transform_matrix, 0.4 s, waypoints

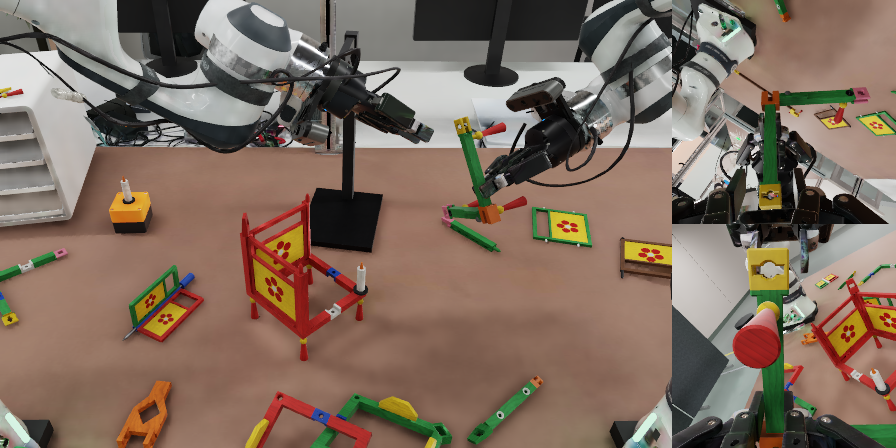R 268 -241 325, -46 81 -36, 82 23 -53, 17. L 298 -134 406, -9 -87 -49, 83 21 -51, 39. Camera -502 0 817, 81 -1 -59, 0 -100 1
right matrix: 0.351 0.816 -0.460 0.268 0.534 0.230 0.814 -0.241 0.769 -0.531 -0.355 0.325; gripper: 0.017
left matrix: -0.549 0.831 -0.086 0.298 0.455 0.210 -0.865 -0.134 -0.701 -0.514 -0.494 0.406; gripper: 0.039

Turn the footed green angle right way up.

right matrix: 0.347 0.821 -0.453 0.268 0.535 0.224 0.815 -0.242 0.770 -0.525 -0.362 0.324; gripper: 0.000
left matrix: -0.567 0.820 -0.078 0.300 0.431 0.214 -0.876 -0.140 -0.702 -0.530 -0.475 0.412; gripper: 0.041
